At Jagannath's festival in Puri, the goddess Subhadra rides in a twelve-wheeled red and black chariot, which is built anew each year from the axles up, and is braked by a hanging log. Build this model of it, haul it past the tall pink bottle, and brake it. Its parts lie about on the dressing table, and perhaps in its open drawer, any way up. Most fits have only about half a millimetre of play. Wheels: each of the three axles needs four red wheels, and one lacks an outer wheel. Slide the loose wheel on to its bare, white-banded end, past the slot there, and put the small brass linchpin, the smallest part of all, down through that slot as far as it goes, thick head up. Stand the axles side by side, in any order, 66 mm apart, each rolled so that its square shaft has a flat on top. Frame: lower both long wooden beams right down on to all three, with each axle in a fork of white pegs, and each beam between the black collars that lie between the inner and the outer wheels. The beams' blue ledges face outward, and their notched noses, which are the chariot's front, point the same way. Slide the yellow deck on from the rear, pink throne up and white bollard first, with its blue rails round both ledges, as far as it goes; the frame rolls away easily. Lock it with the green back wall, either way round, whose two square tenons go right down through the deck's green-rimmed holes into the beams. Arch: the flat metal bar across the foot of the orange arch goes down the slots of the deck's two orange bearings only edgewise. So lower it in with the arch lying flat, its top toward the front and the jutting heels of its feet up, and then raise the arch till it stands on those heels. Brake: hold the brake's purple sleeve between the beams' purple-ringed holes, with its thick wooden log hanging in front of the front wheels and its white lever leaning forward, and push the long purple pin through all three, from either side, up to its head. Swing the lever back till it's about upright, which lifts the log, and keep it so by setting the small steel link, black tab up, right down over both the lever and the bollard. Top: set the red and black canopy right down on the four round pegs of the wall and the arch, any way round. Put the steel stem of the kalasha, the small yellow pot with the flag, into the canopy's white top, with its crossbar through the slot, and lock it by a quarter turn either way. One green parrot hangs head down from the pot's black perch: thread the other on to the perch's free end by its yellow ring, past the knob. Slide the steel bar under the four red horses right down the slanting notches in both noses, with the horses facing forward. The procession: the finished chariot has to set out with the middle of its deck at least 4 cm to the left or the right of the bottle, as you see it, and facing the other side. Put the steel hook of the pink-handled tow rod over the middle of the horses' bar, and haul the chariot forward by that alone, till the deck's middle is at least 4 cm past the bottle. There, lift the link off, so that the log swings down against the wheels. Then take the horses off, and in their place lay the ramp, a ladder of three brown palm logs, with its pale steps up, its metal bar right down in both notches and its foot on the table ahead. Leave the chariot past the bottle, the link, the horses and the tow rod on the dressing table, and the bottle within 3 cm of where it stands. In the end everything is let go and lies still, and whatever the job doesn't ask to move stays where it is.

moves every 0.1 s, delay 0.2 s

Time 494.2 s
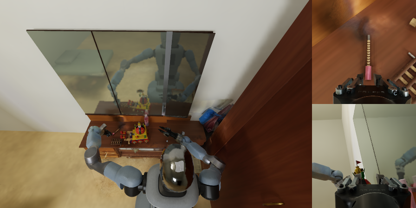C549 R502774410410468531525521594035e615764316 L367826420521591537573511433024e387723318

L547463513488505502500
L551464516488506502500
L551465515489506502500
L550468508491509502500
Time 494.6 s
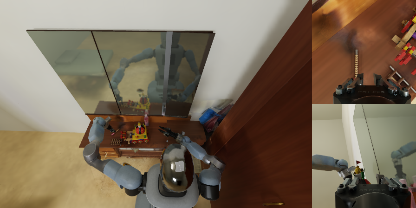C549 R502774410410468531525521594035e615764316 L383811423520596520570500429024e388717323

L551471503492512502500
L551480493496518500500
L551487487501522498500
L541497477504524497500
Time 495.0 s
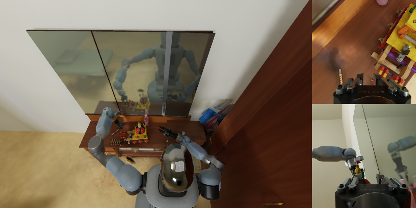C549 R502774410410468531525521594035e615764316 L404800425520598505559492420024e393712332

L538502474506525496500
L530505477506520496500
L524504481504516497500
L518503486503511498500
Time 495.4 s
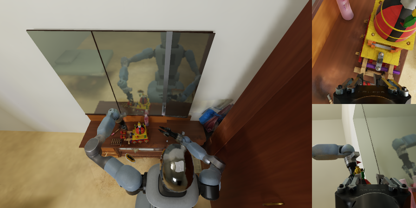C549 R502774410410468531525521594035e615764316 L420798417525597503529496404024e390711327

L514502490503509498500
L509502493502506499500
L506501495501503499500
L503501498e499494500
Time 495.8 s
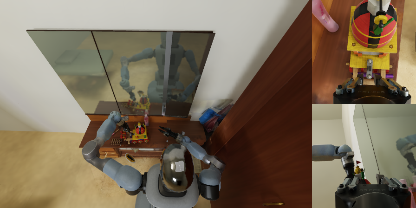C549 R502774410410468531525521594035e615764316 L426799412529596504514500401024e387711323

Le500494501
hold
hold
hold
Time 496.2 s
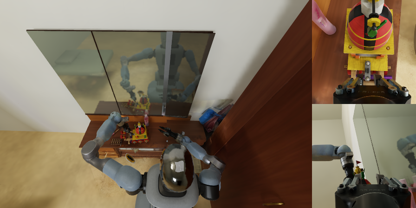C549 R502774410410468531525521594035e615764316 L427799412530595504512500401024e387710323

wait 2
L501506500
L503512500
L505516499499501499500
L505516499
L504516500
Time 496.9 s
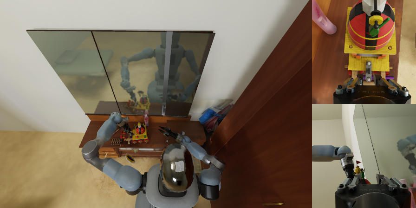C549 R502774410410468531525521594035e615764316 L428802412530595504512501401024e387710323

L504516499
L504511498
L502507499
L501503500500500499476
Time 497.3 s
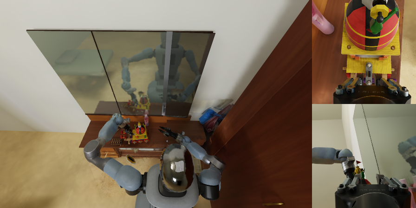C549 R502774410410468531525521594035e615764316 L430807412530595504511500401024e388712325

L501502499500500499476
L500501499500500500486
L500500500500500500495
L500500500500500500495
